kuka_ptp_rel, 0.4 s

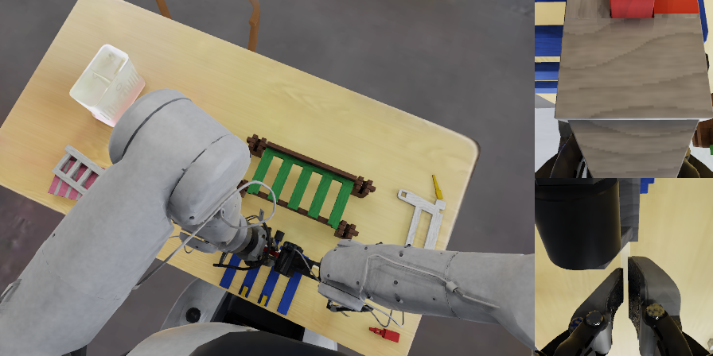R joints 21 -85 -59 -112 3 10 34, 253 -91 29, 1 0 -100, 100 0 1, 3. L joints -24 -106 84 -113 164 -10 -34, 243 48 36, 1 -50 -86, 100 1 1, 10. Camera 204 42 920, 22 9 -97, 39 -92 0

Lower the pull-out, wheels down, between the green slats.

R: PTP_REL {A1 -0.15, A2 -0.26, A3 0.26, A4 0.34, A5 0.22, A6 -0.06, A7 0.21}
R: GRIP(0.0)
L: GRIP(0.0)
